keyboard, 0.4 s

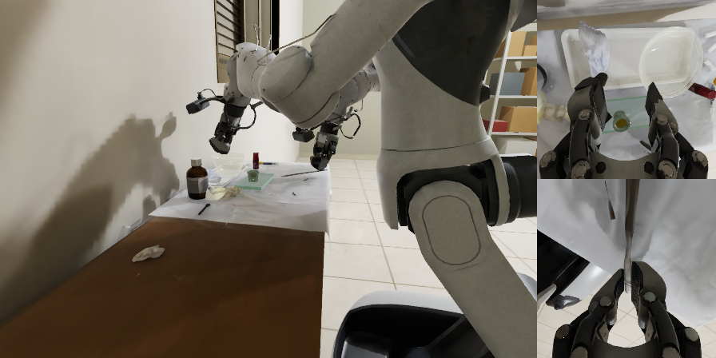R 165 249 967, -21 97 -11, -45 1 89, 8. L -136 168 912, -33 90 30, 30 -21 93, 41. Camera 279, 0 28 96, 100 0 0

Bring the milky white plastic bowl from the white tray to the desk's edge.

R> d9 f2 s1 e4 x8 L> d3 f11 w16 q1 x1
